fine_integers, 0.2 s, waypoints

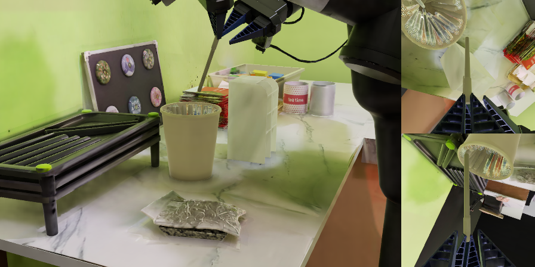R 374 -75 290, 42 76 -51, -88 20 -42, 28. L 381 -39 300, 13 -40 -91, 70 -61 37, 8. Camera -77 886 383, 45 -85 -28, -88 -47 1
37354,-7541,29021,-15059,14922,3328,2811,38112,-3858,29985,24823,10756,-529,805

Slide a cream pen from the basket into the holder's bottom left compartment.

38273,-5640,28062,-15019,14997,3395,2821,38111,-3857,29983,24819,10749,-527,0
